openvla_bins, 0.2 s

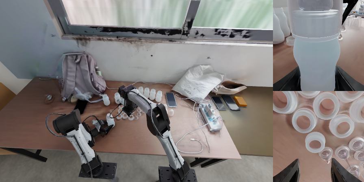R -42 166 835, 1 68 73, 62 -58 53, 47. L -196 237 818, 76 -40 51, 64 56 -52, 49. Camera 799, 0 -68 -74

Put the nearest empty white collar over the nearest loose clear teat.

128 128 128 128 128 128 122 127 127 128 128 128 127 18
